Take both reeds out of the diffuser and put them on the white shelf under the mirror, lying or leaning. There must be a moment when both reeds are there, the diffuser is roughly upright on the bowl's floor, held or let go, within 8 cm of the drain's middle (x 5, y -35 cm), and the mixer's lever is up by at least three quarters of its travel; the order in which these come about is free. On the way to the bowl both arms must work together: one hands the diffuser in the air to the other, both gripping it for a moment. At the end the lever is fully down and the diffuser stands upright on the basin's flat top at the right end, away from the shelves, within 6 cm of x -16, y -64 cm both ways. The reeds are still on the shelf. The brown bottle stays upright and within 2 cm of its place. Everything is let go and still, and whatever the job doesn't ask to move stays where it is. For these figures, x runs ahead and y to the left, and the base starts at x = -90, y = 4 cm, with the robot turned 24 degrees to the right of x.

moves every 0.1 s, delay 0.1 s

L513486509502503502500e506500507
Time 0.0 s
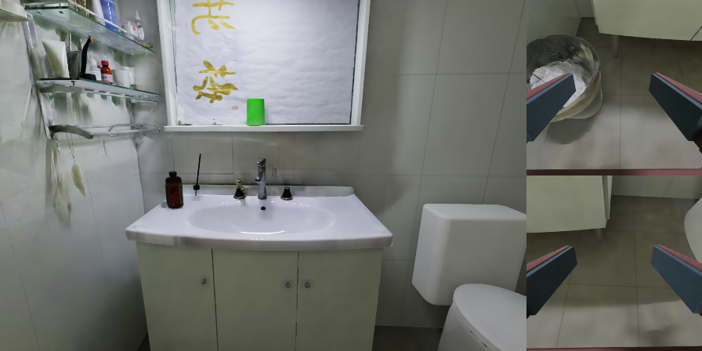C513 R602712401502571571600499499078e605665256 L399716391499567574600504499079e395667246 E500513

R502498502 L548445533507509506500e520501526
R501498502 L586390556514516510500e538499551
R501499501 L562418540511511506500e527498536
L568391537515511508500e534492544
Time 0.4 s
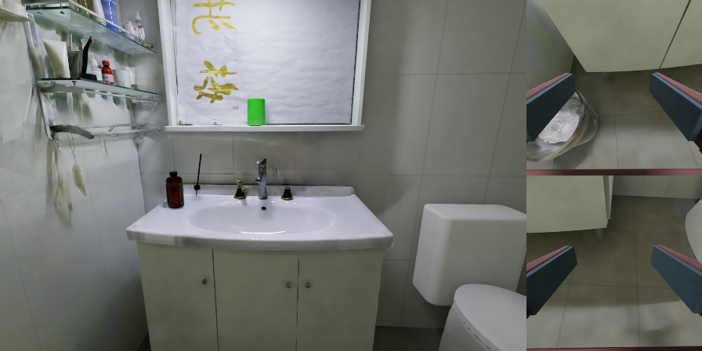C513 R603712400502571571600499498078e605665256 L424686406505557582598514484079e406666259 E500513

R501498501 L591329537523515516500e553482565
L567370525518511508500e537485547
L555372506518508508500e536479544
L558336491523507513500e547468553
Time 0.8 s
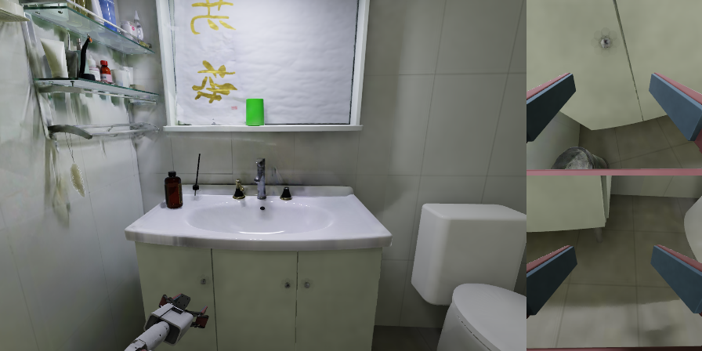C513 R603712401502571571600498499078e605665256 L449632415507537593590538478079e422660277 E500513

L541384491517506505500e532477537
L525419485512504503500e523480525
L518431484510502505500e520481522
L514457491506502502500e512488514
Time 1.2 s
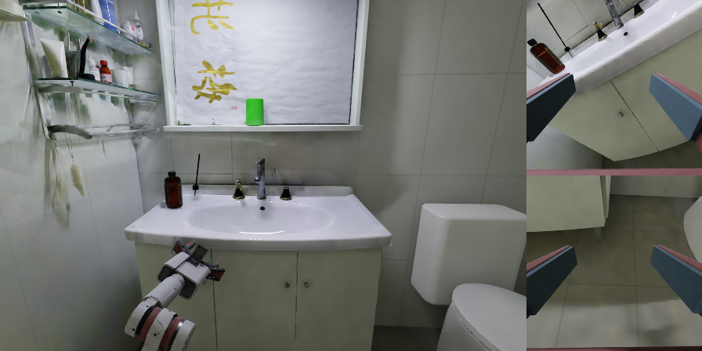C513 R603712401502571571600498499078e605665256 L463586409512515598585550482079e433652289 E500513

L504492498
L501498499
hold
hold
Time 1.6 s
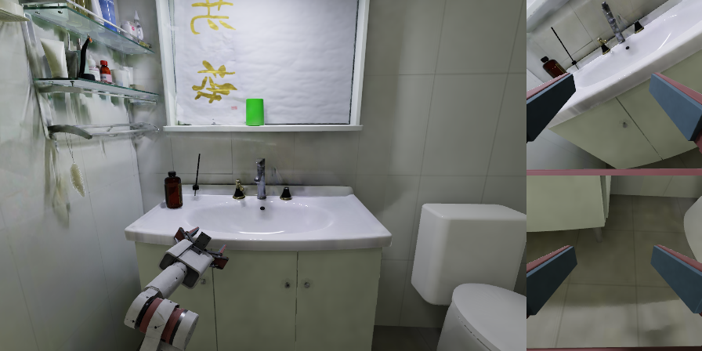C513 R603712401502571571600498499078e606665257 L464585408512515598585550482079e435650291 E500513

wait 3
R499495503e502499502
R496480511502499503500e505497510
R491458523504497506500e510494521
R488437531505495508500e515489532
R482416535506493509500e519485541
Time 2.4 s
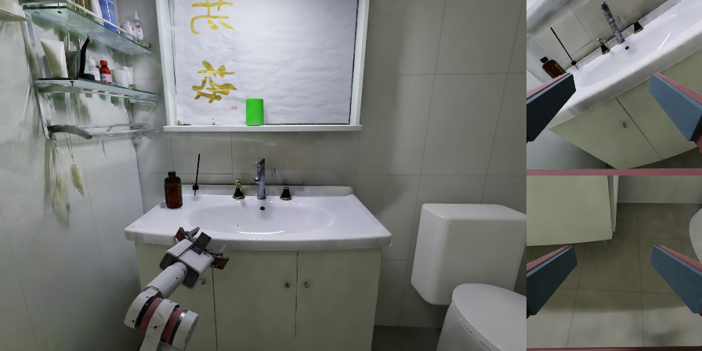C513 R598697409493568573600507503078e609662265 L464585408512515598585550482079e435650291 E500513

R477399534507490510500e523479546
R472385528509487510500e526473550
R470375516510484509500e528468550
R468370501510481507500e529462550
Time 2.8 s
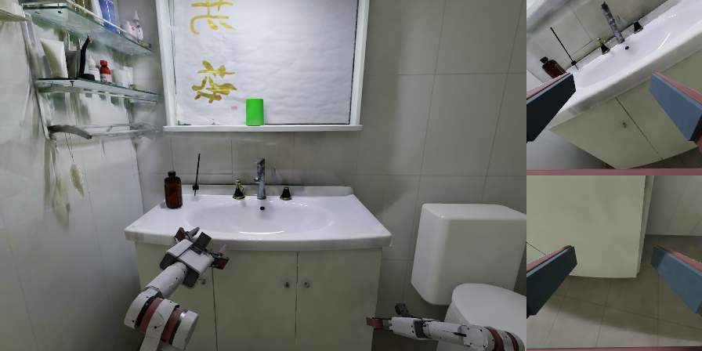C513 R586651419468557576595521524078e620651284 L464585408512515598585550482079e435650291 E500513

R468370485510479505500e530456548
R469376469510478501500e530453544
R473387456510478498500e529451539
R478401445509478496500e527450533
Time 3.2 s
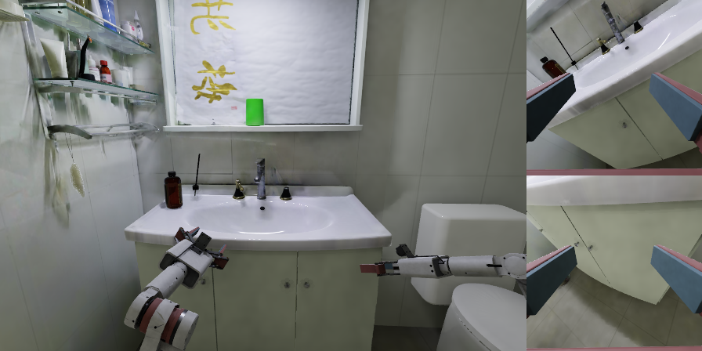C513 R571599406442545568580519556078e632634301 L464585408512515598585550482079e435650291 E500513

R485418440509479494500e525452526
R490435440509481492500e522456520
R495451444507484491500e519461515
R499464453506488492500e516467511
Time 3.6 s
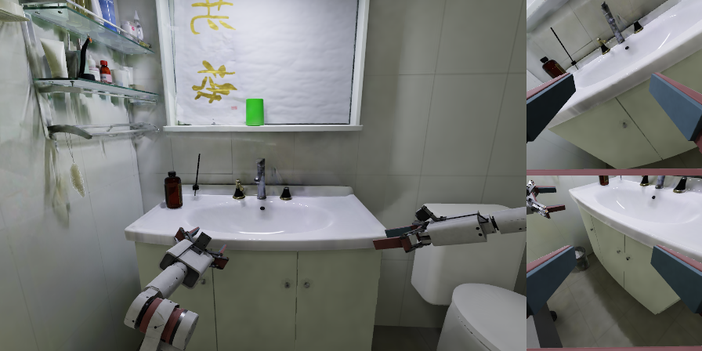C513 R565571380429546553561504579078e641617310 L464585408512515598585550482079e435650291 E500513

R501476465505491494500e512477506
R501487480503495497500e507486503
R501495493e502494501
hold
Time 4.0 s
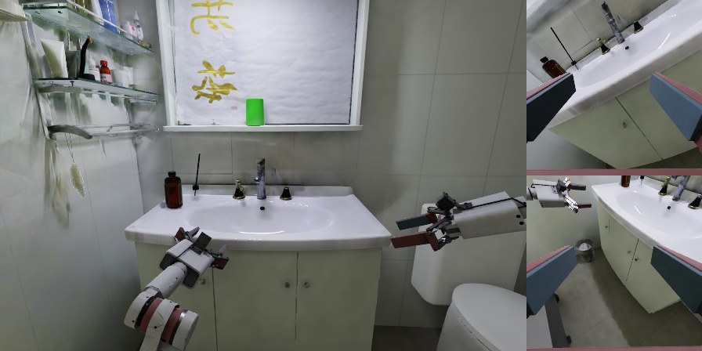C513 R565565371427547549554497584078e645609312 L464585408512515598585550482079e435650291 E500513

hold
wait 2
Re512494495
Re525488489
R502501501e528485484
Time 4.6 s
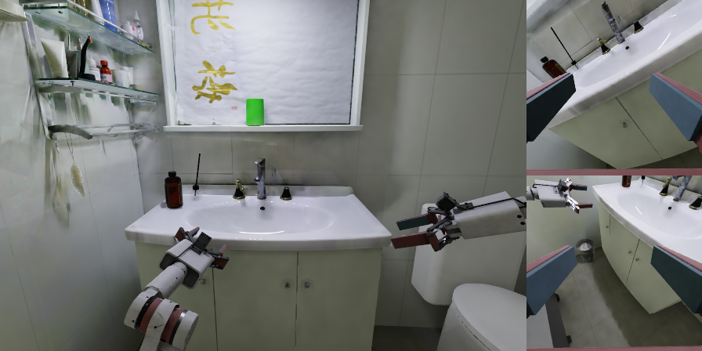C513 R565565371427547549554497584078e649607310 L464585408512515598585550482079e435649291 E500513

Re528483481
Re529479477
Re531477475
Re531475473
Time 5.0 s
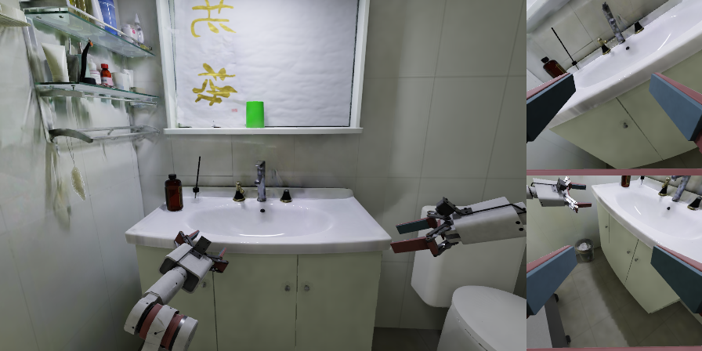C514 R563569372427548549554497584078e655606305 L461589409511515598585550483079e432652289 E500513

R500503500e530475472 L501502500
R501505500e528475471 L501504500
R501505500e527474471 L500505500
R501506500e525473471 L500505500
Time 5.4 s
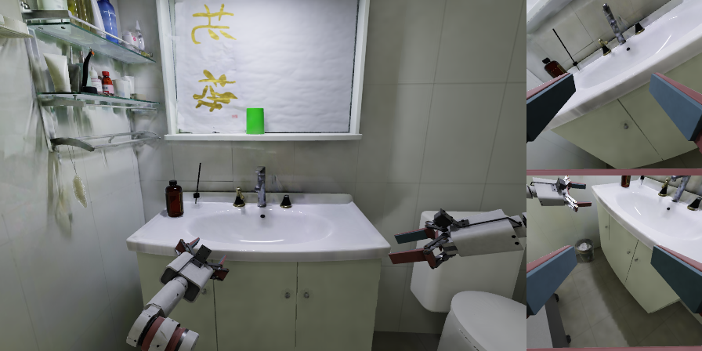C514 R564572370427548550555497584078e664602295 L463592408512515598585550482079e430652284 E500513

R501507499e524473471 L500506499
R501508499e522472472 L500506499
R501507500e520471472 L500507500
R501507500e519470473 L500507500
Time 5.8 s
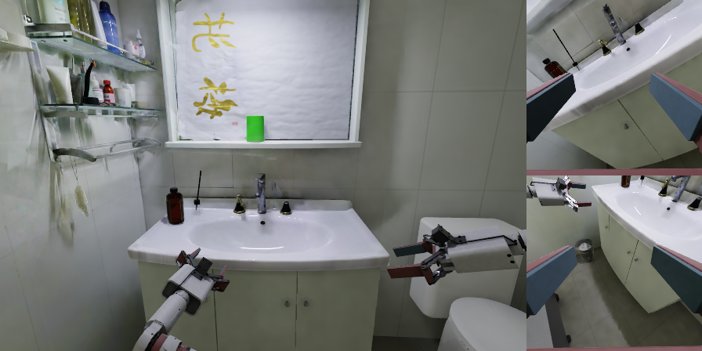C514 R568579370428548550555497583078e674599286 L467599408513515598584550481079e431654279 E500513

R501508499e517470474 L501508499
R501508499e516470475 L501508499
R501508499e514470477 L500508499
R501509499e513470478 L500509499
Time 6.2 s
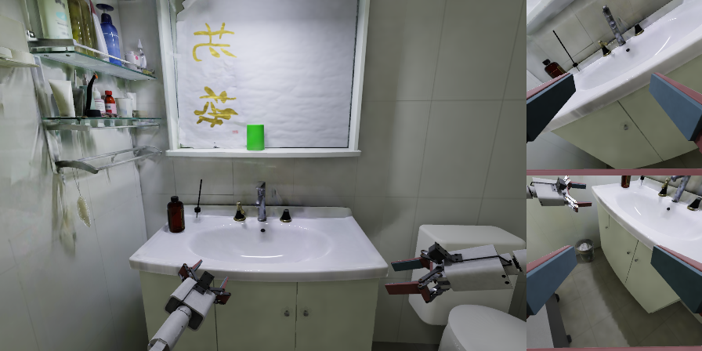C514 R569589367427548549555497584078e681599277 L468609405512515598585550482079e431657269 E500513

R501509499e511470479 L501509499
R501509499e510471481 L501509499
R501509500e509471482 L500509499
R501510500e508471484 L500510499
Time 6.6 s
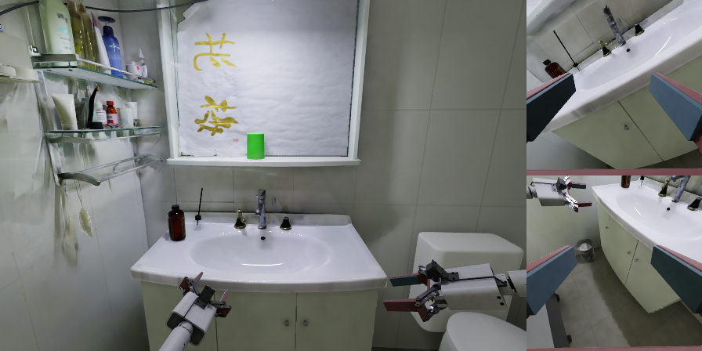C513 R564594367427548549554497584078e678593271 L462613404512515598585550482079e423654261 E500513

R501509499e507471485 L501510499
R501509499e506471486 L501509499
R501509500e506471487 L500510499
R501509500e505472489 L501510499
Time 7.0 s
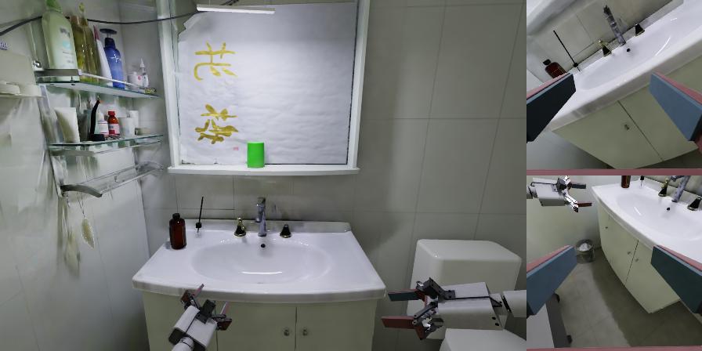C514 R569604369427548549555497584078e685592268 L467623407512515598585550482079e427656258 E500513

R501509499e504472490 L501510499
R501510499e504472491 L501510499
R501510500e503472492 L501510499
R501509499e502472494 L501510499
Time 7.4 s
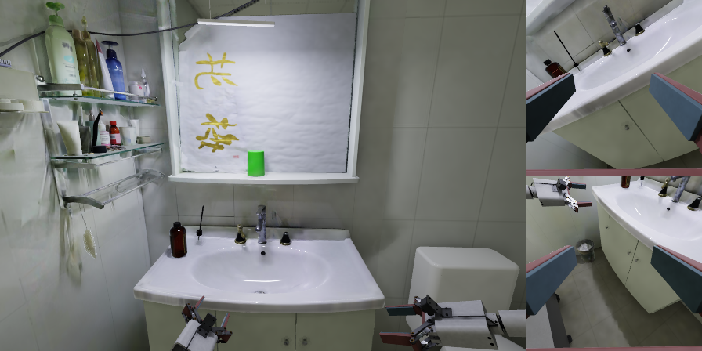C513 R568618371427547549554497584078e685596268 L466637408511515598584551482079e426661255 E500513

R501509499e502472494 L501510499
R501509500e501477496 L501510499
R501510500 L501510499
R501510500 L501510499
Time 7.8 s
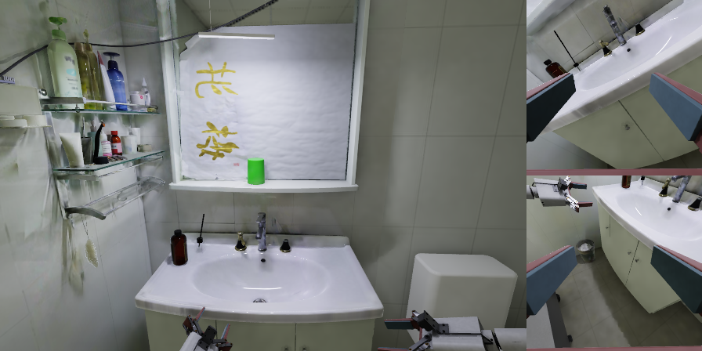C513 R568620372426548548554497584078e687591269 L466639410511515598585551483079e428656252 E500513

R500510500 L501511499
R500508500 L501508499
R500505500 L501505500
R500503500 L500503500
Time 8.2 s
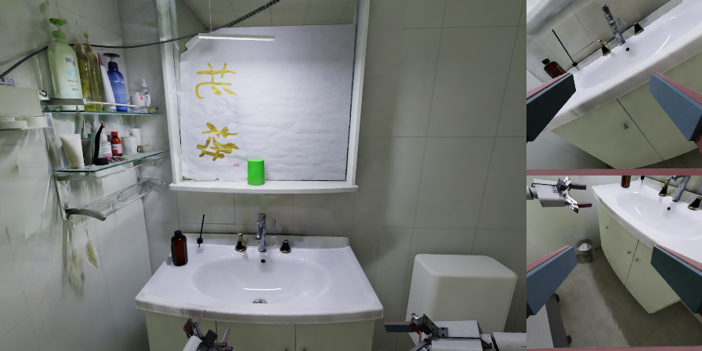C513 R567632368428547550556497583078e683601262 L466652407513515598584551481079e424666249 E500513

hold
hold
hold
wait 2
E500583
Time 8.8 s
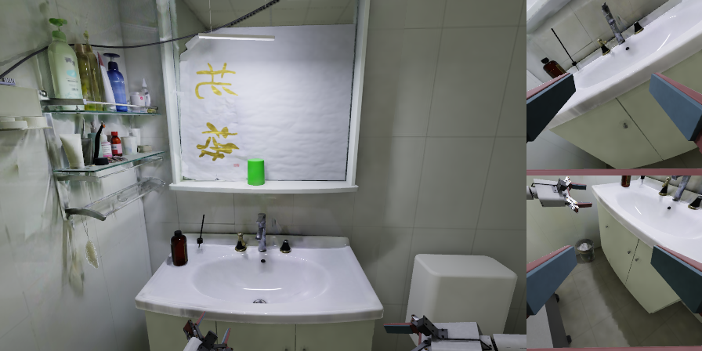C513 R567633368428547550556497583078e683601262 L466653407513515598584551481079e424666249 E500518

E500583
E500540
E500506
hold
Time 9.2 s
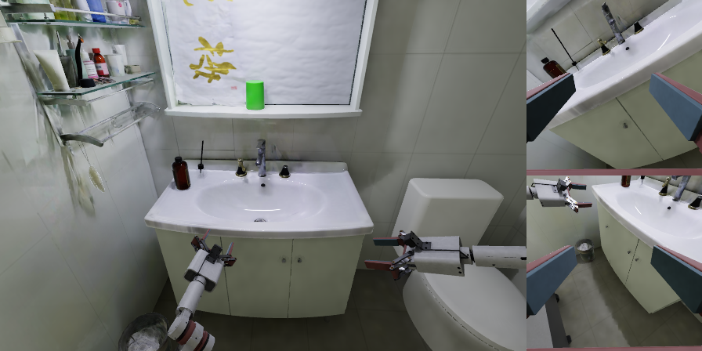C530 R563629367427547550555497583078e681597262 L462649405512515598584550482079e423662247 E500530

hold
L475478506503494494500e506498501
L417433512509482482500e516495506
L374404505513474474500e521493509
L394424494512479479500e517494509
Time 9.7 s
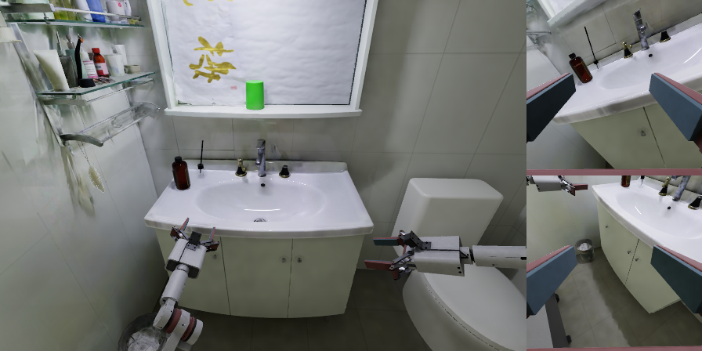C530 R563629367427547550555497583078e681597262 L432627409492504600595530506079e426661248 E500530

L453467494506490491500e508497503
L491494498
hold
hold
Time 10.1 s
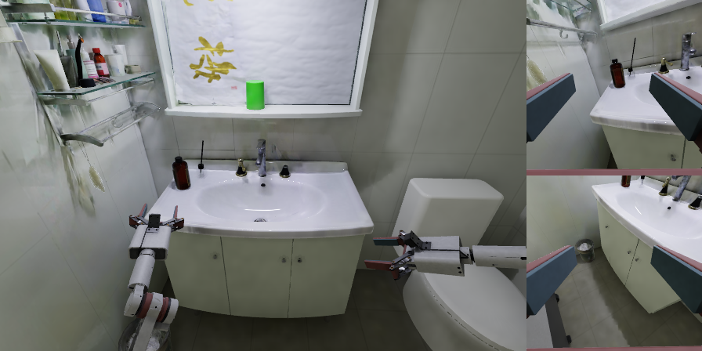C530 R563629367427547550555497583078e681597262 L419618407483500599596522516079e429660250 E500530

hold
B505500499
B510500499
B515501499
B518501498
B519501499
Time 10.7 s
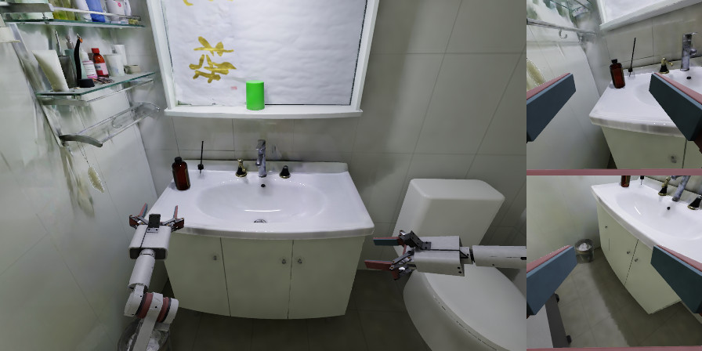C530 R563626368427547549554497584078e681594263 L419615407483500599596522517079e430657250 E500530

B519501499
B519501498
B519501498
B520502498
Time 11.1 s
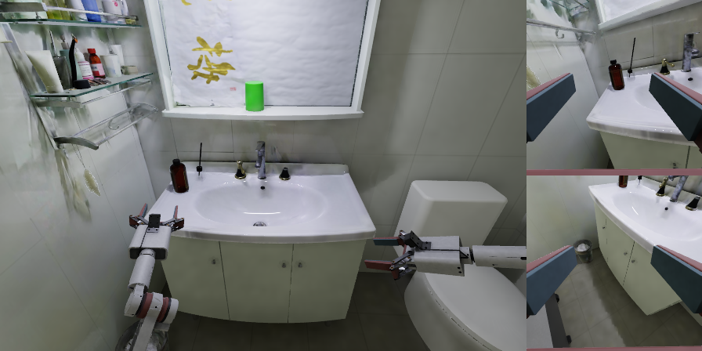C530 R562625367428547550556497583078e679593261 L419614409484500599596522515079e427656251 E500530

B520502499
B520502499
B519502499
B519501498
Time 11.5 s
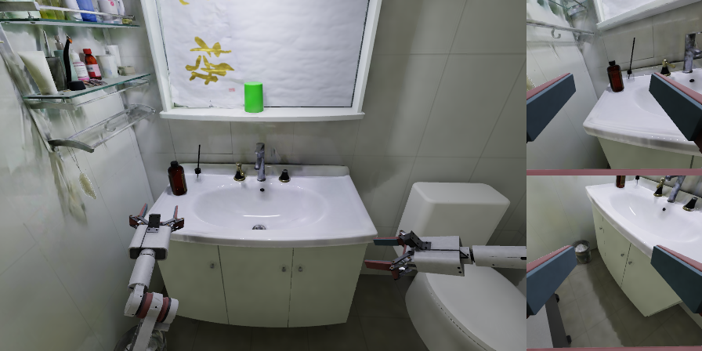C530 R563628367427547550555497583078e680596262 L419617408484500599596522516079e429659250 E500530

B519501498
B519501498
B519502498
B519502498
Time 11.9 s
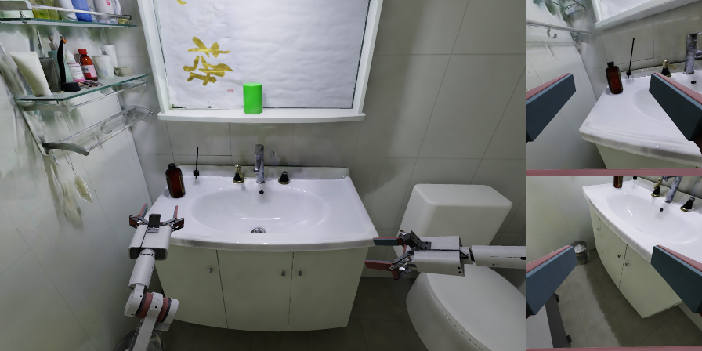C530 R568626373427547549554497584078e687594269 L424616412483500598596522517079e435657254 E500530

B519502499
B519502499
B519501499
B519501498
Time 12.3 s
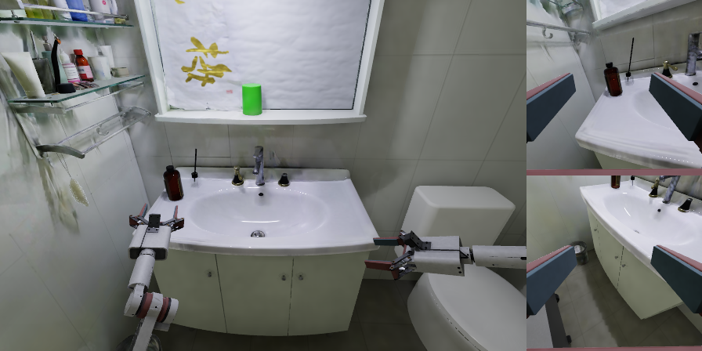C530 R565628371427547550555497584078e682596266 L421617411483500599596522516079e431659253 E500530

B519501498
B519501498
B520501498
B520502499
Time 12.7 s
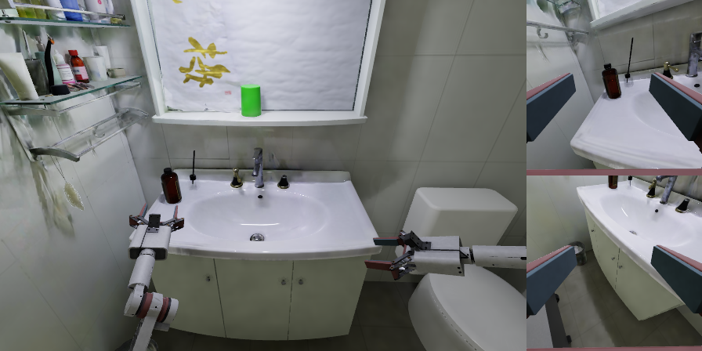C530 R564624368427547550555497583078e681592263 L420613408483500599596522516079e430655251 E500530

B520502499
B519502499
B519502498
B519501498
